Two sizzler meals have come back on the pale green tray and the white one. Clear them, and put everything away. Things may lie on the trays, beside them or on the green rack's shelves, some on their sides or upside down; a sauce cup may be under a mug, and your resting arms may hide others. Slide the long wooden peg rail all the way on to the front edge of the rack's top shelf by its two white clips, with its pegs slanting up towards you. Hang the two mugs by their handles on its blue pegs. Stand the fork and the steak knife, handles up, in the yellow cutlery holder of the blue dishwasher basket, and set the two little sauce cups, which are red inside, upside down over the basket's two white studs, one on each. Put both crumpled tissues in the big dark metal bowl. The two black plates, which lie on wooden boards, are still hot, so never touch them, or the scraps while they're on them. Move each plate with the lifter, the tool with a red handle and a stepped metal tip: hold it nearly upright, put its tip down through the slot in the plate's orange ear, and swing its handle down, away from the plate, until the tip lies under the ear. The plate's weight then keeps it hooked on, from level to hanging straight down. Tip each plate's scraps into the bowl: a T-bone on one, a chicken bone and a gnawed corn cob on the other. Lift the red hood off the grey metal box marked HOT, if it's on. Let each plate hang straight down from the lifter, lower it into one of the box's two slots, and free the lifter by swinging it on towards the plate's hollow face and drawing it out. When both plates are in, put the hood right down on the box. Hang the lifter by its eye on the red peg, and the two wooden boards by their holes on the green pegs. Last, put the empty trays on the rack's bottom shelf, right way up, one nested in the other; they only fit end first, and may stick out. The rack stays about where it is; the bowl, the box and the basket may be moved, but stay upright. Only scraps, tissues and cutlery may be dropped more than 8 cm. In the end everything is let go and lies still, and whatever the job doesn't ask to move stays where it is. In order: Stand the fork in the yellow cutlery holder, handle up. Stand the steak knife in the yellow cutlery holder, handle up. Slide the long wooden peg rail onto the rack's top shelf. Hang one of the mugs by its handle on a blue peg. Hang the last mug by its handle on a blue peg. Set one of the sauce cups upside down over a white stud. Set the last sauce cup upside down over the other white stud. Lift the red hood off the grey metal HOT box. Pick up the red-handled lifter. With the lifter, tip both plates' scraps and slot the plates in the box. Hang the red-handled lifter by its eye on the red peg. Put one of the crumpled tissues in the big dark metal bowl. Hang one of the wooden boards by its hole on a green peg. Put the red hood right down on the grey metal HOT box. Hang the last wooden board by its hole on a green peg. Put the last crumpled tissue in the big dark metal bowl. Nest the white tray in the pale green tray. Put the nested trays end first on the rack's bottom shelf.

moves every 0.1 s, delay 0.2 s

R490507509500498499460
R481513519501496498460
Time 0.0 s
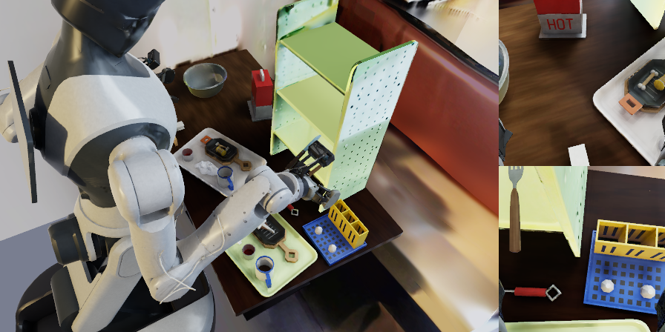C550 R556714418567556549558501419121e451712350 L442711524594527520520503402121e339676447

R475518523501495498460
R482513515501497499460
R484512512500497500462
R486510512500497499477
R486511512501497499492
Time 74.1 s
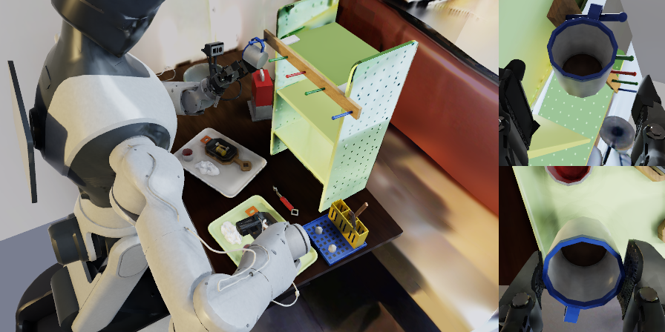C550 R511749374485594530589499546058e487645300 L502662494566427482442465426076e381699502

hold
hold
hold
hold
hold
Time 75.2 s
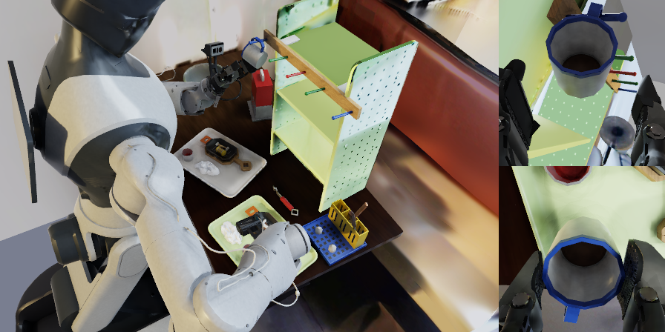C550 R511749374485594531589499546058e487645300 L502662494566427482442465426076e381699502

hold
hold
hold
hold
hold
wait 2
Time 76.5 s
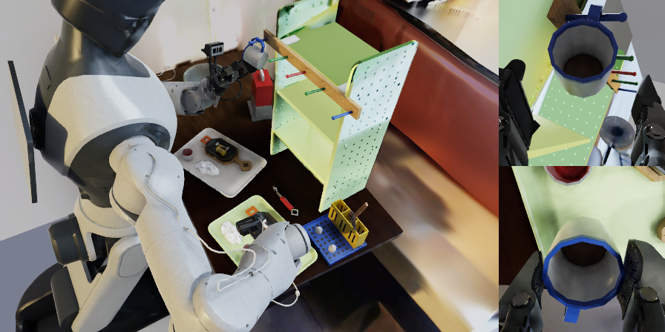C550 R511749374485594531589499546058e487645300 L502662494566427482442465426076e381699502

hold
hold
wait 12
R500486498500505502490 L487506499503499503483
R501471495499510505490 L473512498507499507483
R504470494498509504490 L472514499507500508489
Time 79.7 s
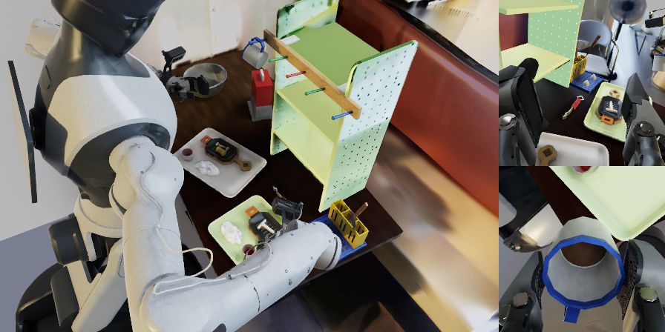C550 R513718365472587540592536485058e474635294 L465689489583481447444482419060e345659516

R502493496499507504490 L489520502505503504500e504490508
R500489497499510507490 L485528501508505505500e506489510
R502486497500511507490 L481535502509506507500
R502492497500506504490 L489521502505503504500
R501492497499506505490 L489521502506503504500
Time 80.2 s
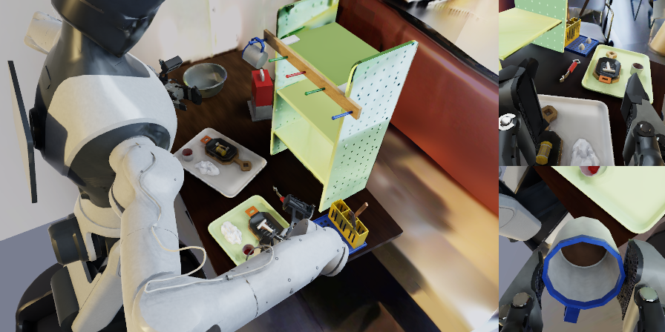C550 R514713365470585544585545472058e473633294 L458700490580493440440487421060e346655519

R500489499499509507490 L485528502509504505500e505492507
R502486499500511507490 L483533504510504507500e506491509
R501485500500511508490 L482535503510505508500
R501485500499511509490e500489502 L482535505510504508500
R501486501499510508490e501488502 L484531505510503507500
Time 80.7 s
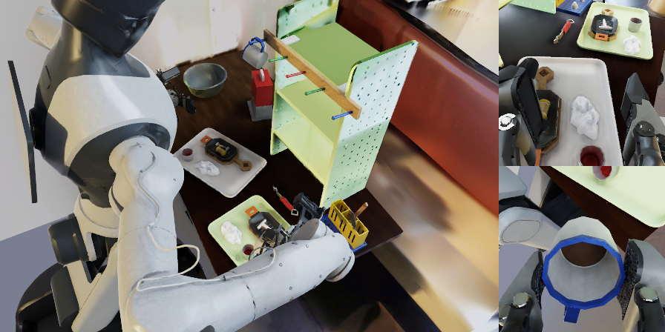C550 R514706365468581549573555459058e471632294 L450716491575511434435492425060e348652522

R500487501499510509490 L484530506510503507500
R499484503500511510490 L483532507511503508500
R500486503500510508490 L486527506510502507500
R500486504499510509490 L487527506510502508500
R500482506499512511490e500489503 L487531509512502510500
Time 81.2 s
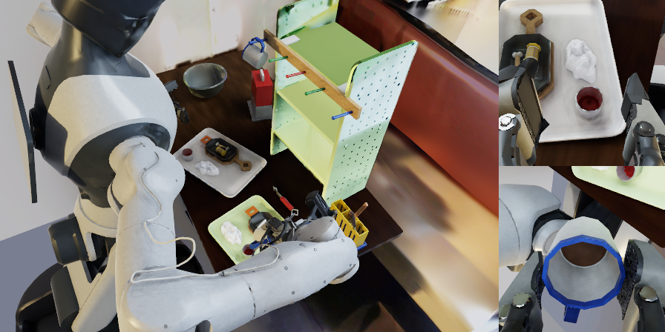C550 R514697367465575556554565447058e471628294 L442732494568533435431497427060e349650523

R501486505500509508490e501487503 L490523507509501507500
R500489504499508508490 L498524498507501506500
R499486508499510510490 L503532493507501507500
R499486508499509508490 L506527491506501505500
R499484510499509510490 L505513496503501502500
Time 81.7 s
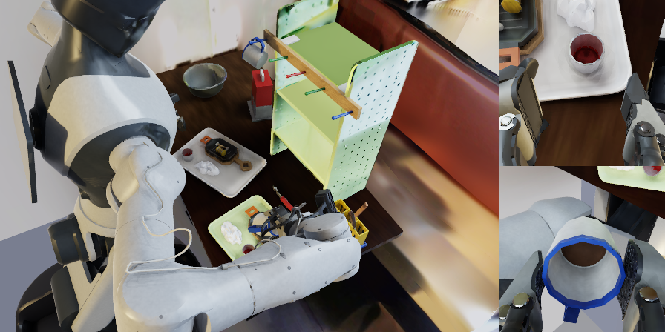C550 R514689370464569562532572438058e471624295 L438746496560553440430500429060e350650524

R499480513500512513490 L502502499
R501479514500513514490e501489504
R503481514499513514490e501487504 Le497503497
R504483513499513514490 Le497503497
R505483513500513514490
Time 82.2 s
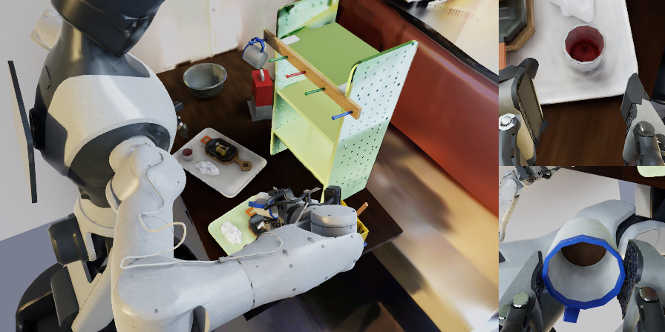C550 R515679377464562570503576435058e470622296 L439751494558557442429500430060e350655522

R507483513500513514490
R508484514500513514490
R509485514500513514490
R510486514500513514490
R511487514500512514490
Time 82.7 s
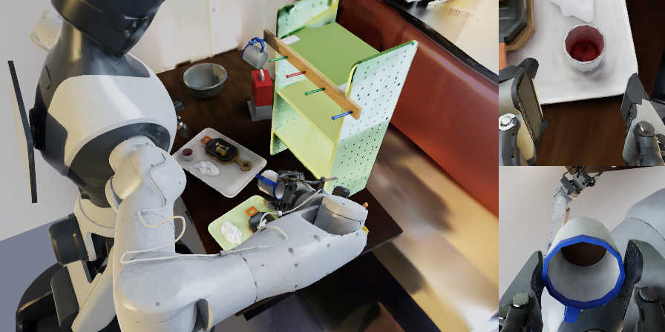C550 R518670384467553578467571438058e472621296 L439751495558557442429500430060e350656522

R512487514500512515490
R513488514501512515490
R514489514501512515490e508495504
R515490514500512515490e509491506
R516492513499512516490
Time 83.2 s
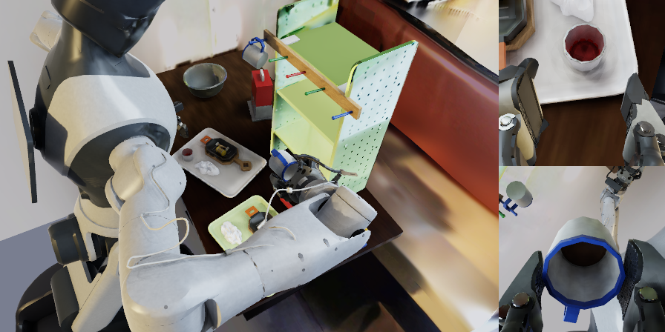C550 R524663392473544586436559450058e474622297 L439751495558557442429500430060e350656521

R516493513500511516490
R517492514500511515490e511485510
R519492515500511516490e513475515
R519497513498510515490
R512502507498506510490
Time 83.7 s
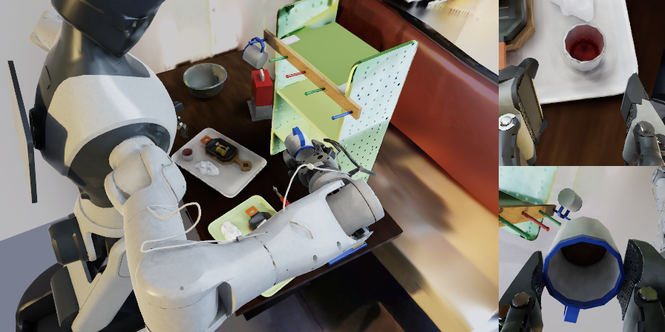C550 R532656400481536591413538467058e479618300 L439751495558557442429500430060e350656521

R510502506498504506490e509479516
R512500507499503505490e510476519
R512501506498503505490
R510502505499503504490
R508502504499502503490
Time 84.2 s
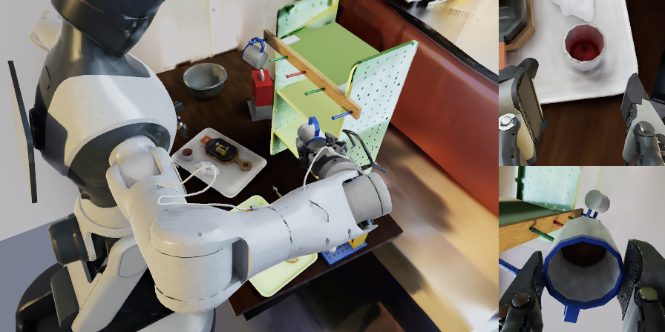C550 R539655404485535592406524475058e484607308 L439751495558557442429500430060e350656521

R507501503500502503490e506484516
R506501503500502503490e505481518
R506504502498502503490
R506502502499501502490
R505500502500501501490
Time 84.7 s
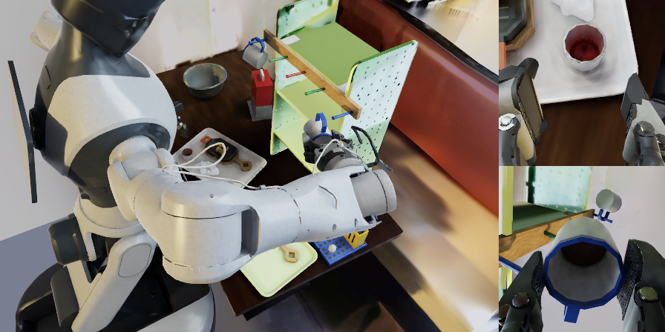C550 R542655407486535593404519479058e487601314 L439751495558557442429500430060e350656521

R503500501e502490511
Re501490510
R501504498
R501502498
hold
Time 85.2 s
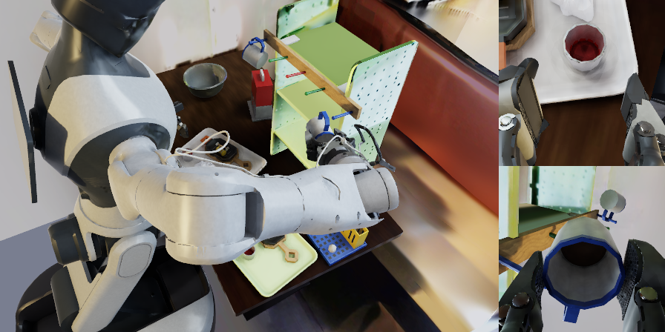C550 R544655408487535593404518479058e488598317 L439751495558557442429500430060e350656521

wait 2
R504501501
R507501502
R507501504
R506501504500499501490e509493515
R509502505e511491519
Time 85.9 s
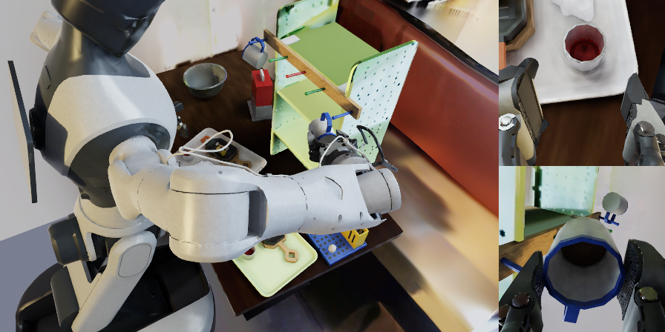C550 R545655408487535593404518480058e489598319 L439751495558557442429500430060e350656521

R513505506
R513504508
R511502508
R507502505e507495515
R506501504e506493516
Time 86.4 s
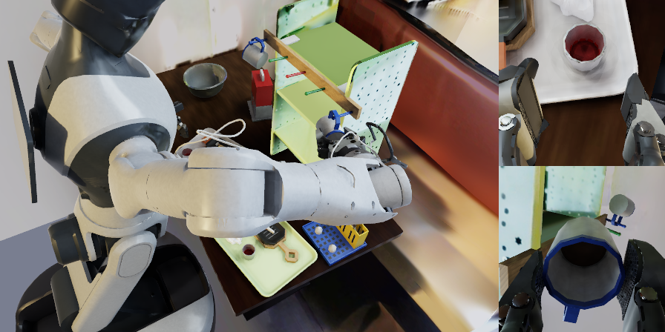C550 R550656411486535593404517479058e494597325 L439751495558557442429500430060e350656521

R507504503
R507503503
R506501504
R505503503e505497512
R504505503e505497513
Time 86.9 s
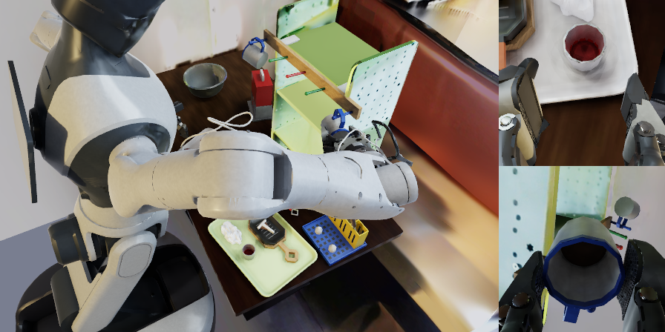C550 R554657413486535592404517479058e498596330 L439751495558557442429500430060e350656521

R503507501
R501503500
hold
hold
hold
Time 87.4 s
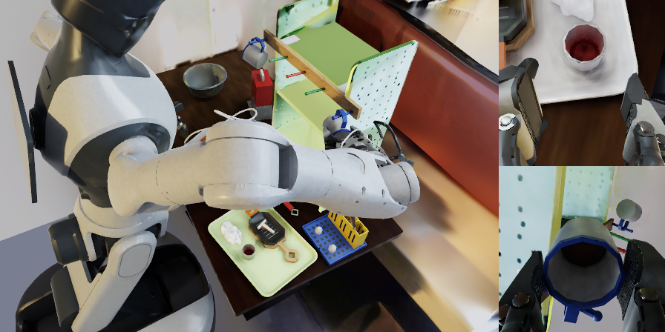C550 R555658414486535592404517479058e499595333 L439751495558557442429500430060e350657521

R501500500500500500521 L509509491
R500500500500500500521 L518518482
R500501500500500500518 L521517479
R501497491 L517512485
R502493481e495496499 L513509489
R505490476e494495499 L509507492
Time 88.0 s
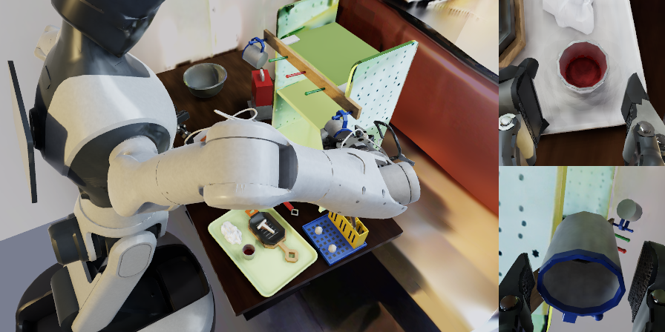C550 R555658413486535592404517479077e499595333 L444758489557558442429500430060e350666517

R505493478 L506504495
R504495486 L503502497
R502497494 L501500498500500499460
R500499498e500497504 L500500499500500500460
Re500497504 L500500499500500500460
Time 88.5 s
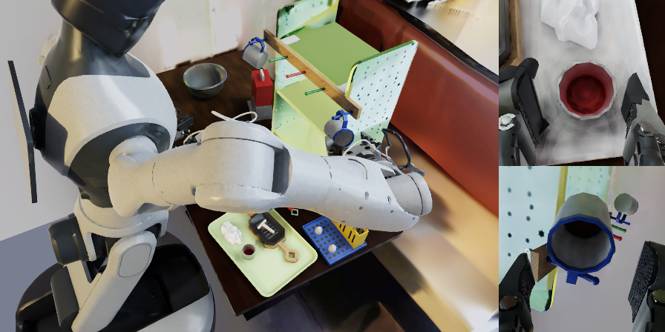C550 R556655405486535592404517479078e497594332 L448760486558558442429500430053e352671515

L500500500500500500460
L500500500500500500460
L500500500500500500460
L500496500
L500491500
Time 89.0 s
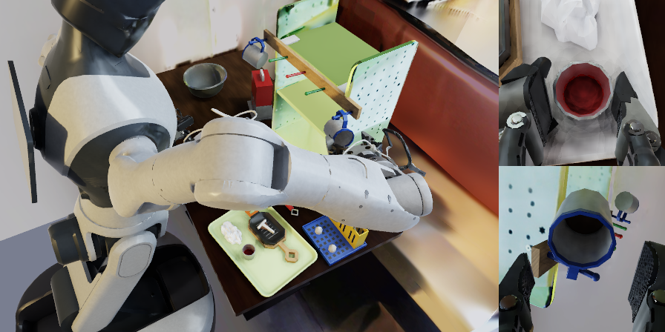C550 R556654404486535593404517479078e497594333 L448760486558557442429501430044e351671515

L500488500
L500489500
Re501497507 L500492500e501490508
Re501496507 L501493500e502491507
L499493499
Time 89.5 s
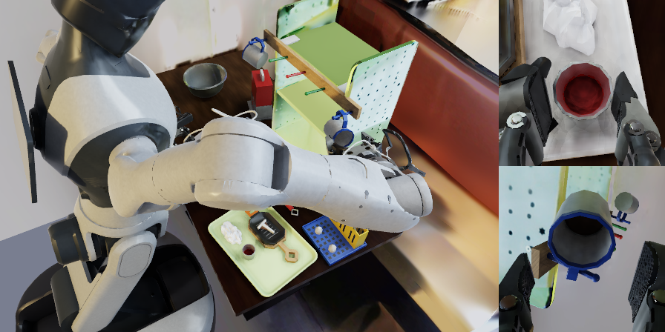C550 R556655404486535593404517479078e497594333 L448756486558557442429500429044e351668516

L500492499
L500493500
L501495500
L501498500
hold
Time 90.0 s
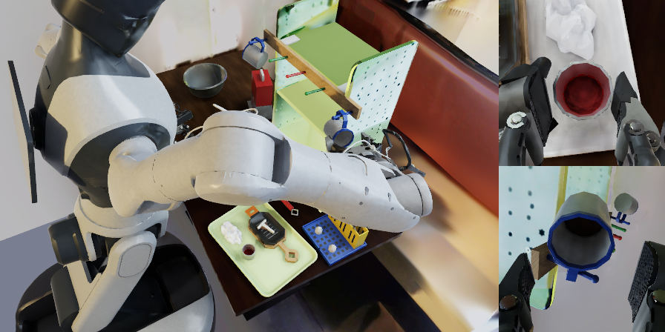C550 R556655404486536592404517479078e497593334 L447753486558558442429500430044e351665518

hold
hold
hold
hold
hold
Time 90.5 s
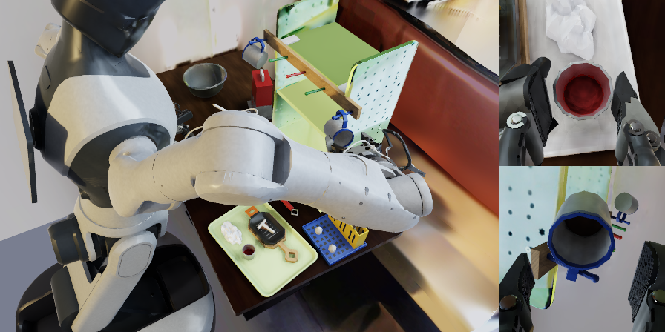C550 R556655404486535592404517479078e497593334 L447753486558558442429500430044e351665519

hold
hold
hold
hold
hold
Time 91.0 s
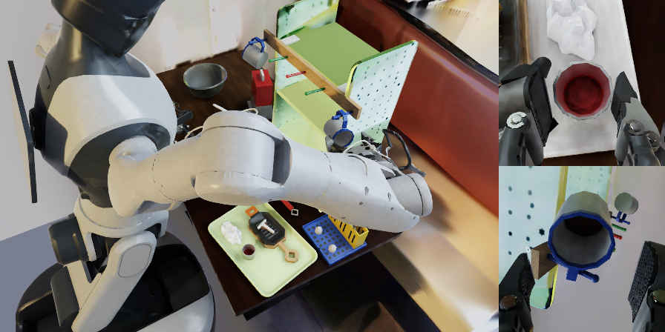C550 R556655404486535592404517479078e497593334 L448753486558557442429500430044e351664519

hold
hold
hold
hold
hold
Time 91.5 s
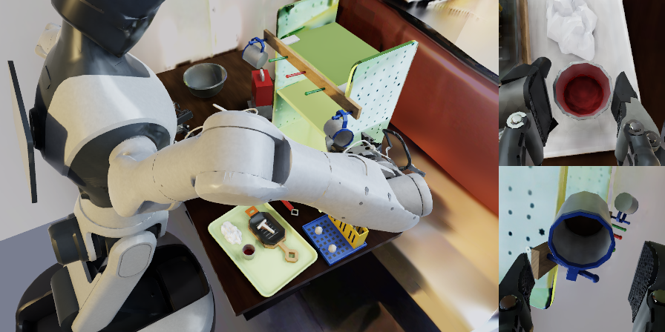C550 R556655404486535592404517479078e497593334 L448753486558557442429500430044e351664519

hold
hold
hold
hold
hold
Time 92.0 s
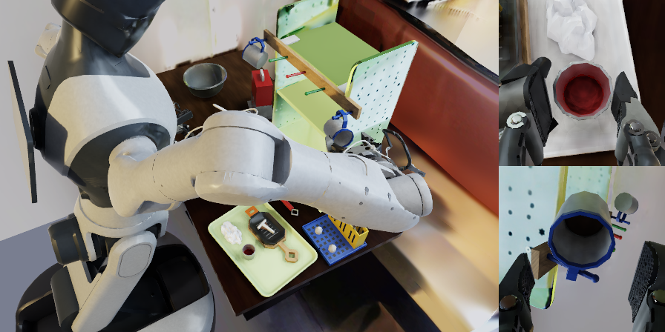C550 R556655404486535592404517479078e497593334 L448753486558557442429500430044e351664519

hold
hold
hold
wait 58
R497502493501499494482 L506487495496498499490
R494505486502499489482 L512474490493497499490
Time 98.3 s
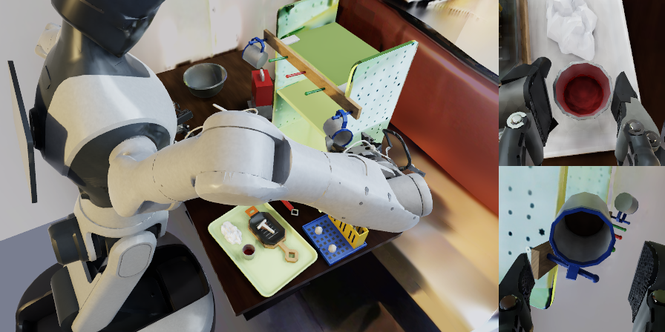C550 R556655404486535592404517479078e497593334 L448753486558557442429500430044e351664519

R493505484503499489489 L513471489493497499490
R491508488503499488500 L517479484490495499490
R489511491504498485500 L522486478486493498490
R490509494503499490500e490509478 L518491482489495498490
R491509496503499490500e490511478 L518492484489494499490
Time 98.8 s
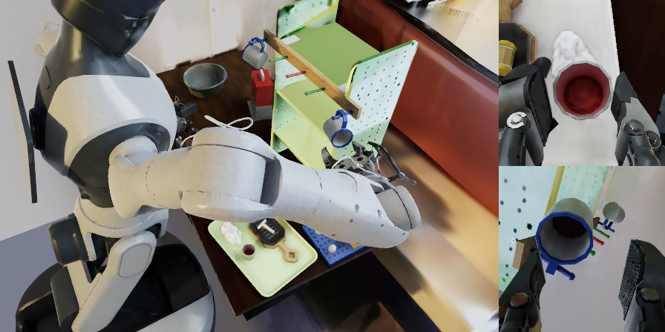C550 R553658399490535593410537477061e493594327 L455742480563548439435491425044e350665518

R489510496504498485500 L523490480486493499490
R491509497503499489500 L518492482489495498490
R491509498503499489500 L519492483490494498490
R489512498503498485500 L523490480486492498490
R490510499502499490500 L518492483489495498490
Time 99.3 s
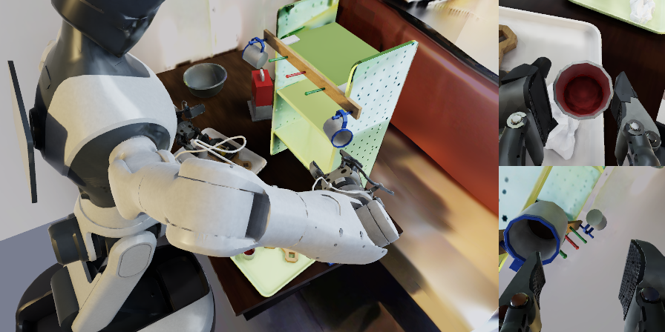C550 R548664397495532595421557477061e489598319 L464738471571533438442477422044e352676511

R491509500502499490500 L519493484490495499490
R490512501503498485500 L524490481486493499490
R492510501502498490500e497511488 L518491482489495498490
R492509502502498490500e497512488 L518493483490494499490
R491510503504498485500 L523491481486492499490
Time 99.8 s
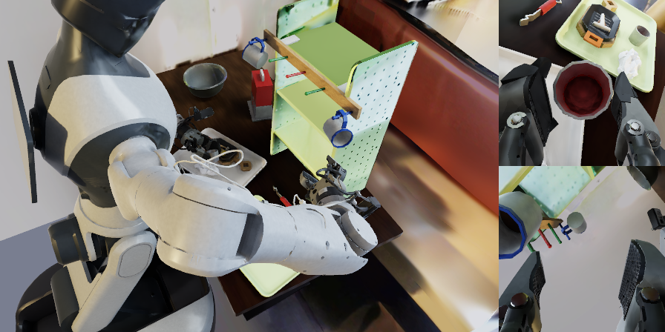C550 R543670397499529596438575477061e487601314 L475733461578518440450461423044e354686503

R491509502503499490500 L517491482489495498490
R492509503502499490500 L518492483489495498490
R491510505503498485500 L524491481486493498490
R492509504503498490500 L519492483489495499490
R492509505502498490500 L518492483489494499490
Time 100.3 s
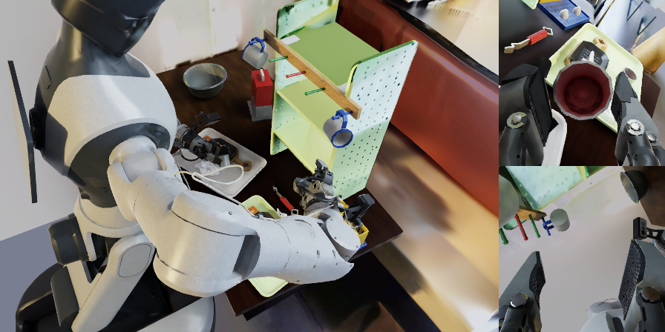C550 R539674398502525597458588478061e487605310 L485729453585504447457447427043e358694493

R492511507502498485500 L523490480486492498490e512516466
R492510506502498490500 L518491481489495498490
R492510506502498491500 L519492484489495499490
R491511508503498486500 L523491482486493499490
R492509507502498490500e501514493 L518491482489495499490
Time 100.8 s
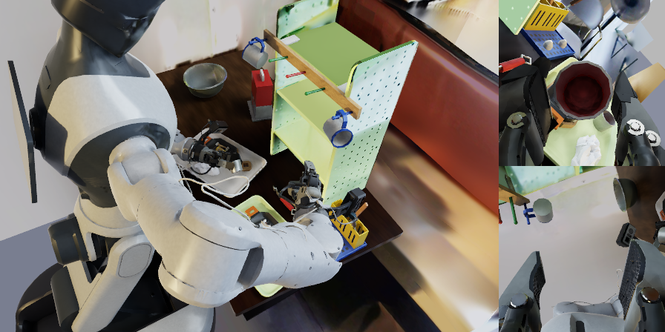C550 R536678400503521598478595481061e488609309 L493725444589493456462434435043e363700481

R492509509502498489500e501518491 L507497492496498499490
R492509511504498484500
R489511514504497483500
R489513514504497483500
R489512514504496482500e499536488
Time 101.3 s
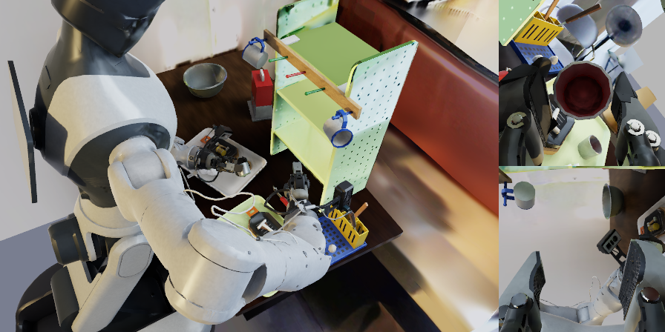C550 R531684405503516599507598484061e489618306 L500723439592487464466427441043e368703473

R489513513504496483500e496540487
R493510513506497483500
R493511511506497482500
R492512510506498482500
R492513510506498483500
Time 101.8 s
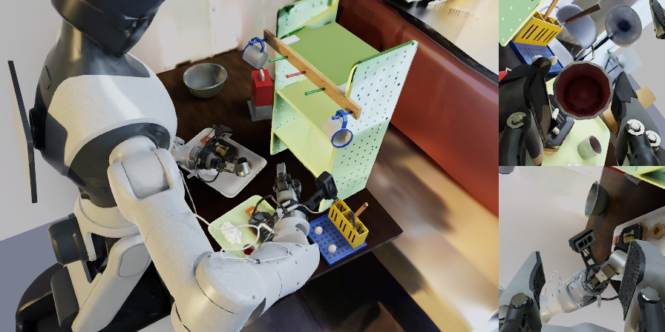C550 R525691411499509600541591492061e490634302 L500723439592486464466427441043e368703473

R491514509506497483500
R492514508506497483500
R492514508506497483500
R492515508506497482500
R492515507506498483500
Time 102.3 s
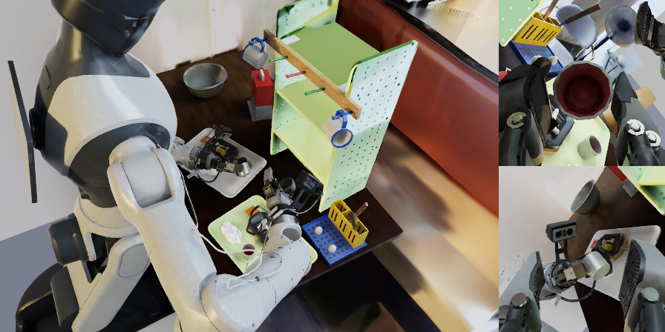C550 R520699416494501600569572503061e489650301 L500723439592486464466427441043e368703473

R493515506506498483500
R492516505506498483500
R493516505507498483500
R492517505507498483500
R493517505507498483500
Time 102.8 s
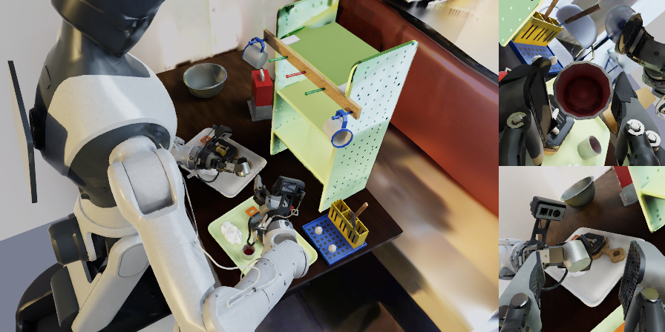C550 R514707418487494599589544514061e486665303 L500723439592486464466427441043e368703473

R493517504507498483500
R494517503507499483500e499519511
R493517504507499483500e502516511
R491517505506498483500
R491517508507499483500
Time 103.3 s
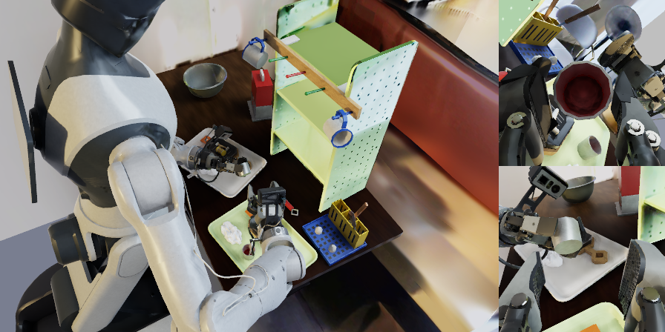C550 R509716420479488597597511522061e482678308 L500723439592486464466427441043e368703473

R491515508506499484500
R495509506504499490500
R497504508503499494500
R496504510503500495500
R495503510502500495500
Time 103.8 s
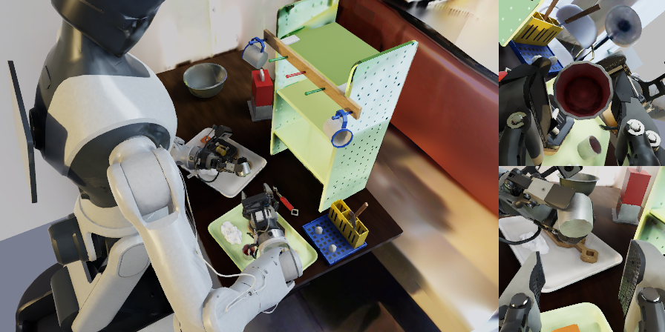C550 R504723423473486595595484525061e482685313 L500723439592486464466427441043e368703473

R496502508502500496500
R497501507502500497500
R497502506501500497500
R497502505501500497500
R497502506501499497500
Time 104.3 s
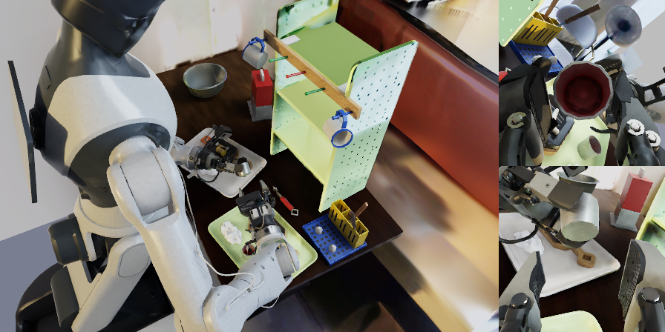C550 R502724427471485595594476525061e482688316 L500723439592486464466427441043e368703473

R498502505501499497500
R500500503
hold
hold
hold
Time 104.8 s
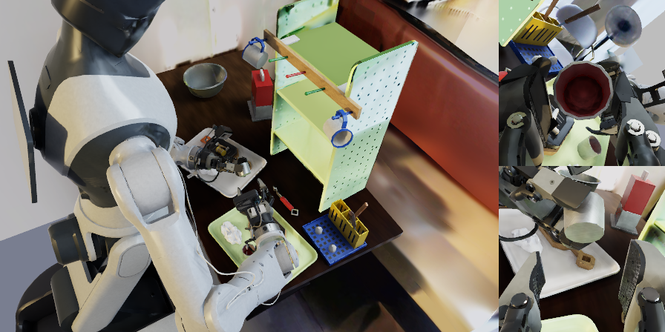C550 R501725428470485594593472525061e482689318 L500723439592486464466427441043e368703473

R497498510
R495497518
R494495519
R495495515
R496496511
R496497509
R497498508
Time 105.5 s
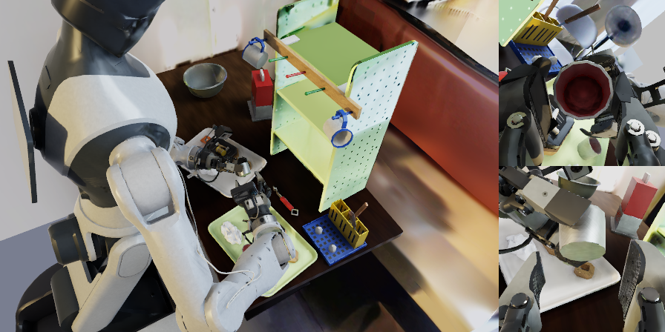C550 R499724435470486594593471525061e481692320 L500723439592486464466427441043e368703473

R497498508
R497498508
R497498508
R497497507
R498498504501500500460
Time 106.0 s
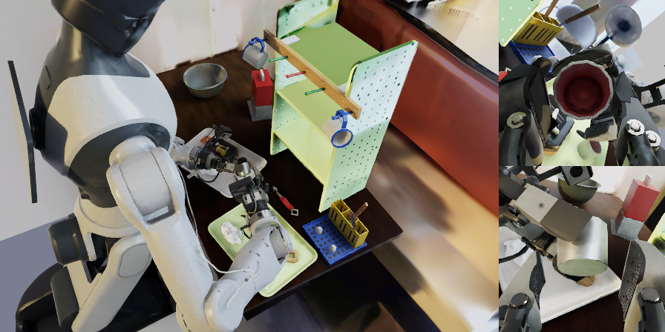C550 R498724439470486594593471525061e481693322 L500723439592486464466427441043e368703473

R499499502501500500460
R500500501500500500460
R500500500500500500460
R500500500500500500460
R500500500500500500460
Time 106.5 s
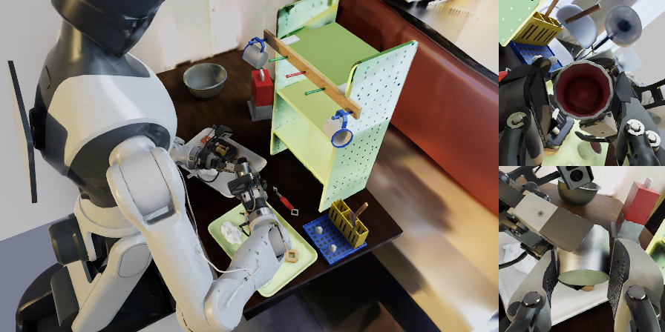C550 R497723440470485594593471525040e481694322 L500723439592486464466427441043e368703473

hold
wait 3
L500500500500500500517
L500500500500500500517
L500500500500500500514
hold
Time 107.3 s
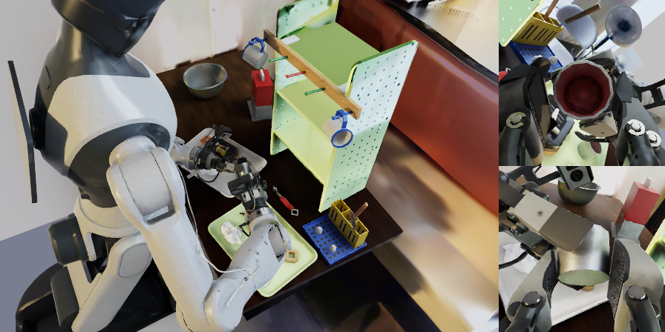C550 R497723440470485594593471525040e481694322 L500723439592486464466427441050e368703473

hold
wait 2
L491501503
L482502507
R507502500494497495490 L477505510
R513505501488494490490 L477505510
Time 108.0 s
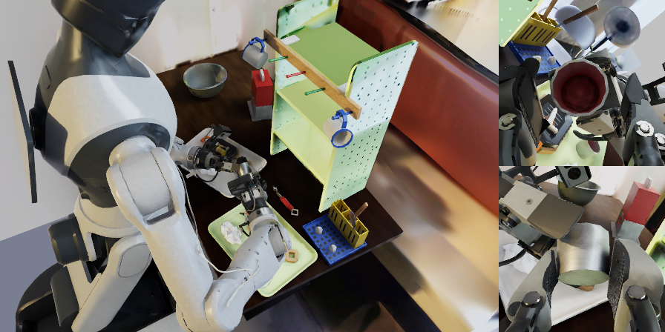C550 R497723440470485594593471525040e481693322 L498722440592486464465427441058e366703474

R518502501486493487490 L486503506
R518502500486493487490 L494501502501501502500
R518502500487493487490 L498497500503502502500
R517502501487493488490 L498496500505502503500
R517502501487492488490 L498493499507504504500
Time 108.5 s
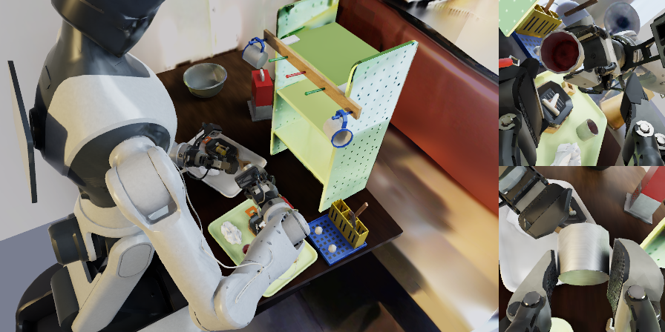C550 R503727441460512591583464542040e489689323 L491723442592487462466427441058e360699477

R518503500487492487490e526483509 L498491499508505504500
R521505498488493486490e526480508 L504486496511507505500
R522508494487493486490 L510482492513508507500
R525510490487494486490 L514476490513509506500
R525511489488495486490 L515476488514510506500
